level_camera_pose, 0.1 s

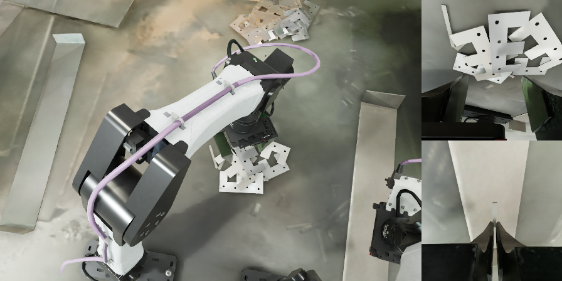R 339 634 -1, 22 96 15, 95 -17 -27, 3. L 74 632 200, -1 100 -1, 93 2 36, 70. Camera 696, 0 94 34, 100 0 0
R585658250522596515595483473003 L519658300499600499593502536070

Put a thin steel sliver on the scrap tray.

R587660250515598510596488474000 L519660301498600496592504538062
